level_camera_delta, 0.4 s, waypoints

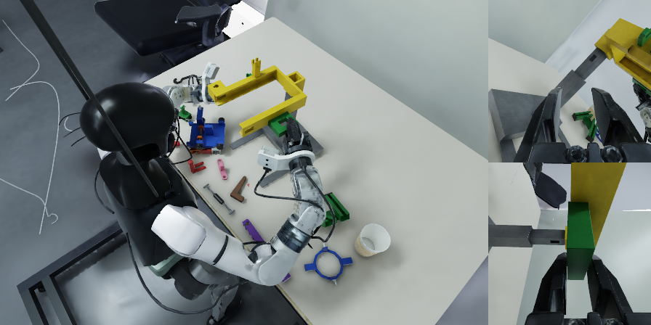R 111 554 444, -13 1 99, -1 -100 1, 16. L -9 641 637, 98 -17 -13, -22 -66 -71, 30. Camera 824, 0 85 52, 100 0 0

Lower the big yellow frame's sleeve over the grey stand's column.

R500514500500500501484 L500500500501500500501
